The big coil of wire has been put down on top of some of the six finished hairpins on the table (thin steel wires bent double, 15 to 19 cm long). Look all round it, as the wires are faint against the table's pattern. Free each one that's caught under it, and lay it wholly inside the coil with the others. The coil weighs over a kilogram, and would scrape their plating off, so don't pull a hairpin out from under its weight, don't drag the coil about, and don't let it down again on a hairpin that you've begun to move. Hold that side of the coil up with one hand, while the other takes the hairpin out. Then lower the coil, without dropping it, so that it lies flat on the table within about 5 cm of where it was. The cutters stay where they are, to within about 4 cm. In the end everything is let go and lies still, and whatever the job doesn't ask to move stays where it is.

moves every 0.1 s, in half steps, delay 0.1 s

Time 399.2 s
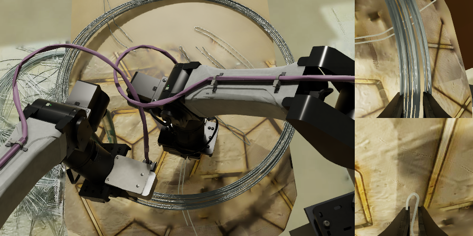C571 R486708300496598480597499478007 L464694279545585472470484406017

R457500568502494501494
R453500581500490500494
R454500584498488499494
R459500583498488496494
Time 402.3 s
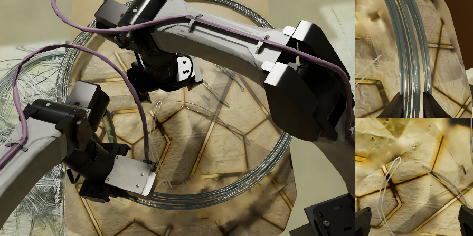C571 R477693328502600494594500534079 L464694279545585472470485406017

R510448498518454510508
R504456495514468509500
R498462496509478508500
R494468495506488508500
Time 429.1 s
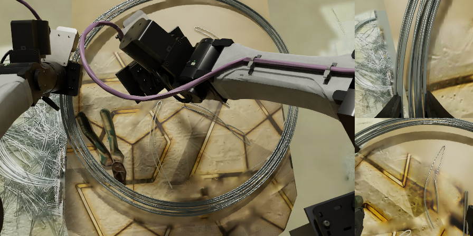C571 R466683341457575550576499565089 L422706347500589545598509484019

L499538507499502489500
L499534507501502490500
L499534507501502490500
L499534507501502490500
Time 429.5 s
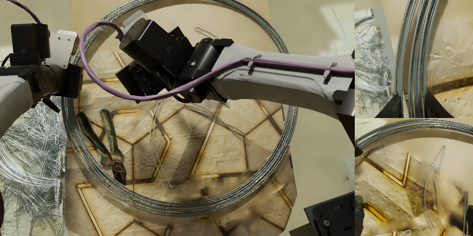C571 R466683341457575550576499565089 L422709347502590545598506484019

L499534507501500490500
L501532506501502490500
L501530506501500490500
L501524506501500490500
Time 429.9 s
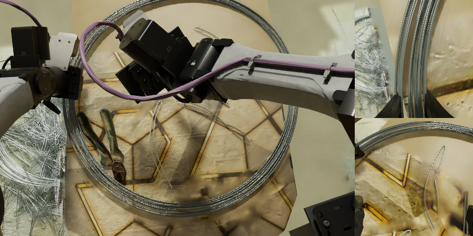C571 R466683341457575550576499565089 L422711347503590544599504484019

L501522506501500493500
L501520506501500493500
L501520506501500493500
L501518506501500493500
L501518506501500493500
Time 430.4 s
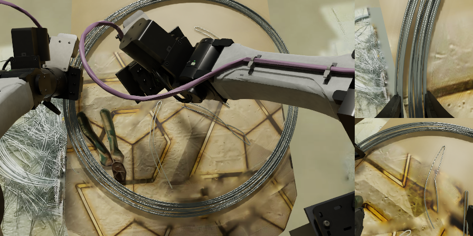C571 R466683341457575550576499565089 L422712347504589544599504484019

L501516506501500493500
L502508504
L503506503
L502506501
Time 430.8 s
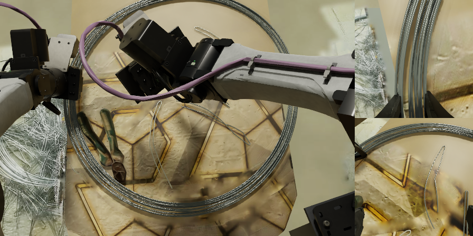C571 R466683341457575550576499565089 L422713348506589545599502484019

L503506500
L503506500
L503506497
L503506497
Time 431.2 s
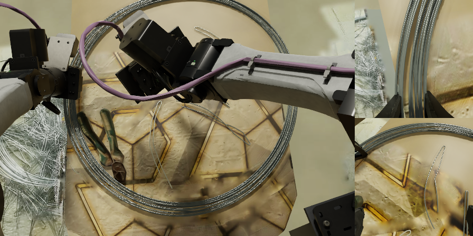C571 R466683341457575551576499565089 L422713348507589546599501484019

L503506497
L503510497497502500514
L503512497497502500512
L501510493496500502528
L500510487493500502520
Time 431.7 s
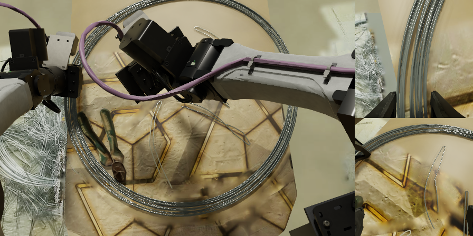C571 R466683341457575551576499565089 L422713350507587548599501484035

L500482484490500502511
L500454482490500502500
L501408480490500502500
L499368476490500502500
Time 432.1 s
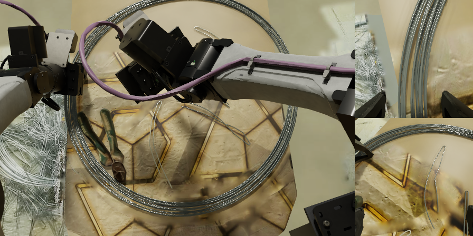C571 R466683341457575550576499565089 L422710351508588547599500484050

L487338466493500502523
L476332451493500502523
L470366433486500501530
L470400423480502502518
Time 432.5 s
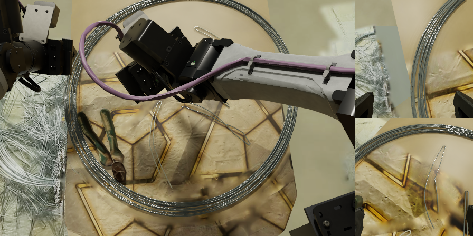C571 R466683341457575550576499565089 L419686353507585553599501485076

L487450432477504502510
L501482439477504502500
L510498451480504502500
L509496458486504501500
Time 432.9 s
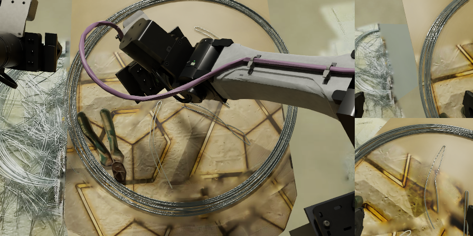C571 R466683341457575550576499565089 L415677348507586550599501485089

L508492465490504502500
L507490470490504502500
L507490472492502501500
L502492478493500502500
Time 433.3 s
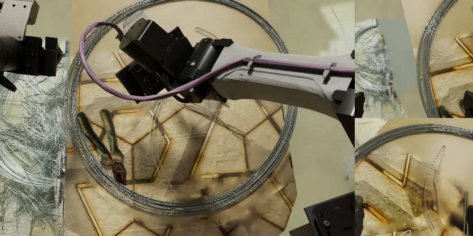C571 R466683341457575550576499565089 L415677346507588547599500484089

L502496488
L501498496
hold
hold
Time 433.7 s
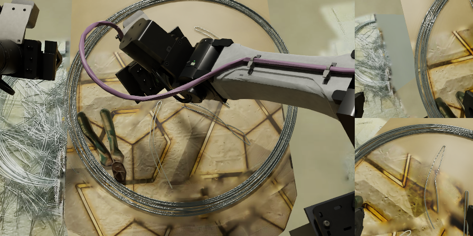C571 R466683341457575550576499565089 L416677343507589544599500484089

L497498503
L497498503
L497498503
hold
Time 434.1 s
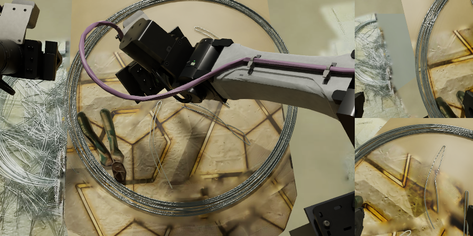C571 R466683341457575551576499565089 L416677343507589544599501484089

hold
hold
hold
hold
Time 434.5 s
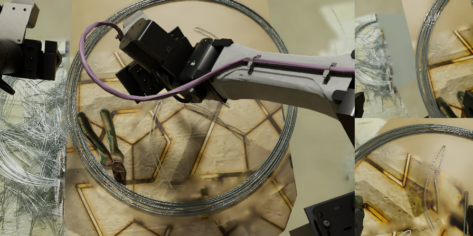C571 R466683341457575551576499565089 L416676343506589544599501484089

hold
hold
hold
hold
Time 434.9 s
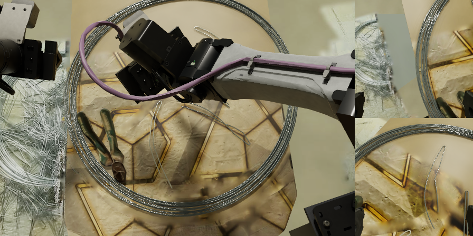C571 R466683341457575551576499565089 L416676343506589544599501484089

hold
hold
hold
hold
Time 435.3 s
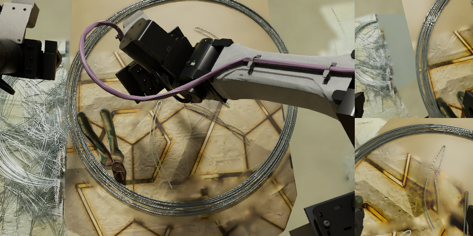C571 R466683341457575551576499565089 L416676343506589545599501484089

done
